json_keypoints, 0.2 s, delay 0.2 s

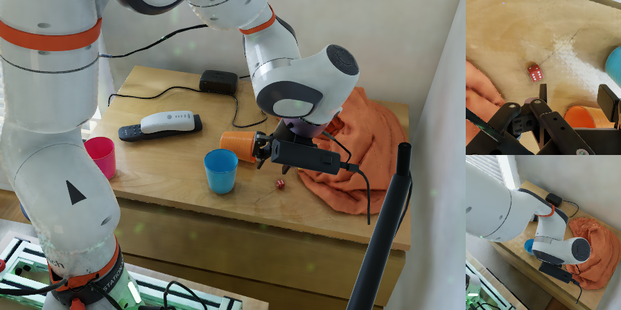R 385 -231 72, 7 32 -94, -29 91 29, 57. Camera -369 -380 876, 67 22 -71, 30 -95 0
{"arm": {"points": [376.4, -269.5, 185.4, 396.0, -265.6, 61.0, 373.9, -195.5, 83.4]}}

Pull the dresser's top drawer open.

{"arm": {"points": [280.5, -286.5, 172.3, 294.6, -274.4, 49.8, 323.3, -225.2, 73.5]}}
